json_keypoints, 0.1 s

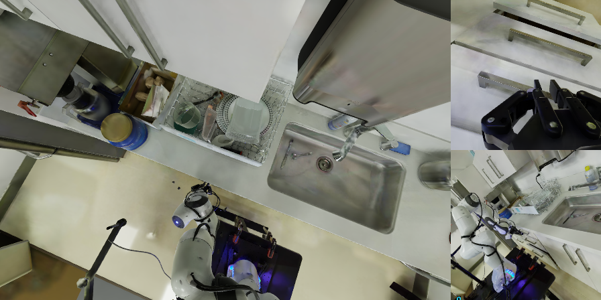R 382 -367 -116, -8 -49 -87, 95 21 -21, 22. Camera 290 -458 929, 6 -15 -99, -93 -36 0
{"arm": {"points": [391.6, -308.8, -11.4, 361.9, -371.6, -111.4, 401.6, -362.8, -120.1]}}

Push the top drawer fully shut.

{"arm": {"points": [394.1, -315.7, -16.5, 362.6, -379.7, -115.4, 403.0, -370.7, -124.9]}}
